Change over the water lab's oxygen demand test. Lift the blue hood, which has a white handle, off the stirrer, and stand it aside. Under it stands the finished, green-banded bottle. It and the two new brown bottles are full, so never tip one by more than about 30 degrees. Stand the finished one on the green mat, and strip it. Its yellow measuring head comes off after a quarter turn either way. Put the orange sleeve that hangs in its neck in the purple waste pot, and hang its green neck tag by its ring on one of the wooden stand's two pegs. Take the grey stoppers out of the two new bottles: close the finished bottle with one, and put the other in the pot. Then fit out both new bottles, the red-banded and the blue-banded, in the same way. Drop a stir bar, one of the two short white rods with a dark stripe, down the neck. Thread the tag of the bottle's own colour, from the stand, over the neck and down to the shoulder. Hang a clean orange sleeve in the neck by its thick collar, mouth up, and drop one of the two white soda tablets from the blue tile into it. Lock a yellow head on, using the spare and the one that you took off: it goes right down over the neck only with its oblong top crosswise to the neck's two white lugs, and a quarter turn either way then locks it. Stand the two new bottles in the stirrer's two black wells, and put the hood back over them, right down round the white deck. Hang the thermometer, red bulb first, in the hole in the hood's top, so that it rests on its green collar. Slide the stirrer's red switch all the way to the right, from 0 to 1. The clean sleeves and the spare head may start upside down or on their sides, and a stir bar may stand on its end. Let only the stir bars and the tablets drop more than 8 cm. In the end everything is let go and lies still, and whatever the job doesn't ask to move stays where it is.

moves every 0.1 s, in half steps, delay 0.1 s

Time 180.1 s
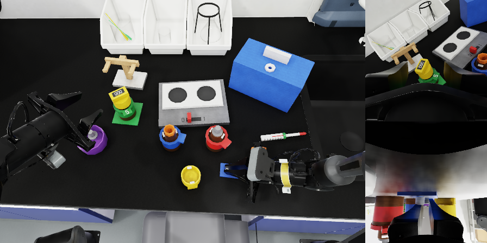C561 R523669307418552526471501404008 L443615331543543579575531442056

R486484503492510521493 L497504506
R486478505492510521493 L499504506
R489470509494510519493 L499504506
R489464509494510519493 L497504506
R489462511494510519493 L497504506
R487458509492510521493 L497504506
R487456509492512521493 L497504506
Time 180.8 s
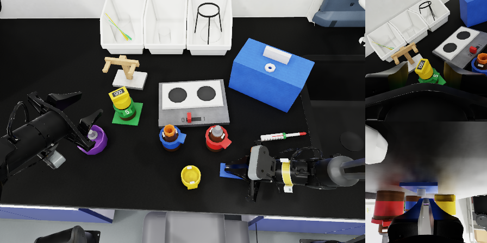C561 R524666307419552526471503404008 L443615331543543579575531442056

R487464507492510521493 L497506506
R487474507490510521493 L497504506
R487480507490510521493 L497504506
R487482507492510521493 L497504506
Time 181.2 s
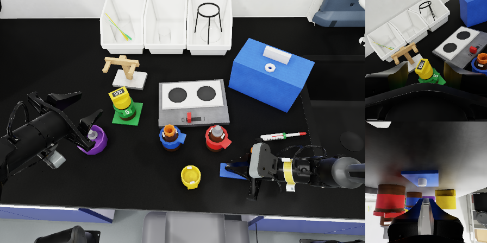C561 R524663308419552526471502404008 L443615331543543579575531442056

R487482507492510521493 L499504506
R487482507492510521493 L499504506
R487482507490512521493 L497504506
R487482507492512523493 L497504506
R485482507492510521493 L497504506
R485482507492510521493 L497504506
R485482507490510523493 L497504506
R485482507490510523493 L499504506
R485482507490510523493 L499504506
R482452506492510521493 L497504506
R478422504494508521493 L497504506
R445392513498498520493 L497504506
